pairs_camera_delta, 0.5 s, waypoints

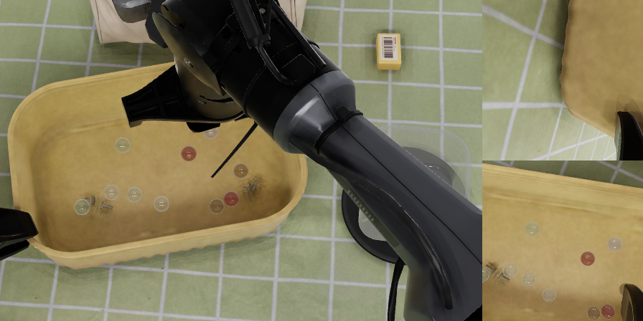R -24 -44 856, -8 20 98, 94 -30 13, 6. L -184 57 852, 73 -11 67, 50 -57 -65, 13. Camera 865, -1 -40 -91

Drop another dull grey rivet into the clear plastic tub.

R: position x=+118 y=+32 z=-12 rotation rx=-3.3 ry=-6.6 rz=-31.5 grip=-5 | L: rotation rx=+0.0 ry=+0.0 rz=-0.1 grip=-1
